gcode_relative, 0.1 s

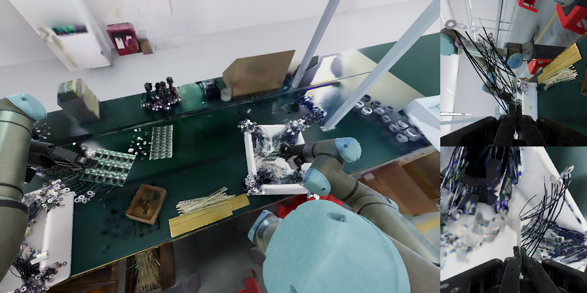R 405 -396 102, 50 18 -85, 80 30 53, 3. L 492 308 316, -42 -88 -22, 10 20 -97, 3. Camera 151 -2 779, 49 -18 -85, -33 -94 0

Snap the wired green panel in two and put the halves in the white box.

T1 G91 G1 X-1.0 Y0.5 Z-3.3 A-0.3 B1.0 C0.0 S18.3
T2 G91 G1 X0.0 Y0.0 Z0.0 A0.0 B0.0 C0.0 S0.3
